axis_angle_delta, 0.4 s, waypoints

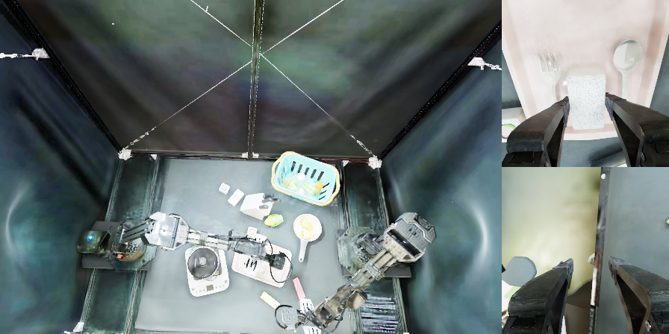R -294 -173 108, -40 40 -82, 91 8 -40, 36. L -30 -23 25, 1 -1 -100, -96 29 -1, 36. Camera -212 12 1258, 43 -1 -90, 3 -100 3

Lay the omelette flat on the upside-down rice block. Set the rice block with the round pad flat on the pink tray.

right position: 3.4 2.7 -1.2; rotation: -0.65 -0.35 -0.67 16.3; gripper: 4.7
left position: 0.1 0.1 2.5; rotation: 0.73 -0.20 0.65 0.2; gripper: 5.1
